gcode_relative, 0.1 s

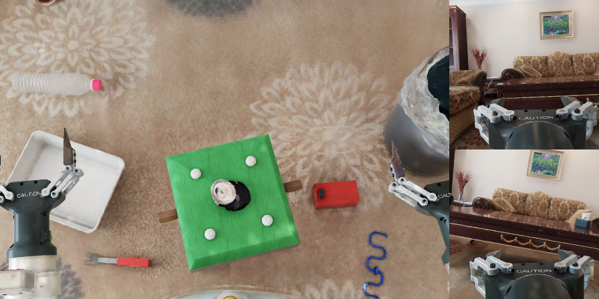R 391 -277 551, 98 19 -5, 19 -97 18, 101. L 379 317 538, 99 13 11, 13 -99 -1, 101. Camera 106 14 1238, 34 1 -94, 4 -100 0

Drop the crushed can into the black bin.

T1 G91 G1 X4.0 Y8.5 Z-16.7 A-1.6 B6.4 C3.7 S101.0
